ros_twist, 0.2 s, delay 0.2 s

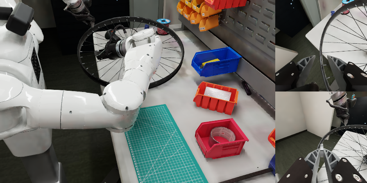R 276 277 164, -54 74 -40, 79 61 4, 8. L 254 618 167, 30 49 -81, 68 -71 -18, 36. Camera 215 -670 653, 19 78 -60, 97 -24 0

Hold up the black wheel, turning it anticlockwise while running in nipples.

right_twist: {linear: {x: 0.000, y: 0.000, z: 0.000}, angular: {x: 0.00, y: 0.00, z: 0.00}}
right_gripper: {position: 0.000}
left_twist: {linear: {x: 0.106, y: 0.077, z: 0.021}, angular: {x: 0.00, y: 0.15, z: -0.51}}
left_gripper: {position: 0.036}
